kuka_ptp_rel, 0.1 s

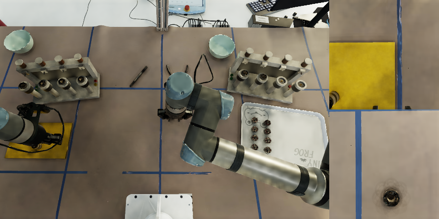R joints 28 -47 87 -89 109 70, 425 -64 57, 0 0 -100, -2 -100 0, 39. L joints -33 -84 -118 -109 -112 -65, 320 416 89, 0 1 -100, -2 -100 -1, 39. Camera 186 -21 802, 35 0 -93, 0 -100 0

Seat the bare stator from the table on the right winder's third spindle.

R: GRIP(39.5)
L: PTP_REL {A1 -0.16, A2 1.68, A3 0.76, A4 -2.39, A5 -0.10, A6 0.13}
L: GRIP(39.7)
